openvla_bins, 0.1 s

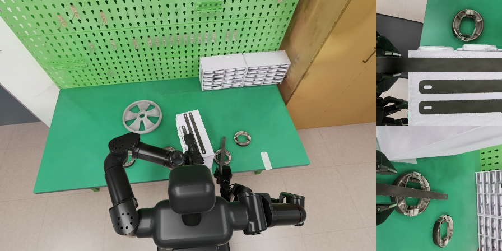R 212 271 1360, 5 -46 89, 100 3 -4, 45. L 39 215 1207, 4 36 93, 96 -28 7, 23. Camera 1371, -2 -52 -85

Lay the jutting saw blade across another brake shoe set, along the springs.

131 118 128 126 122 116 108 124 123 120 128 129 129 0
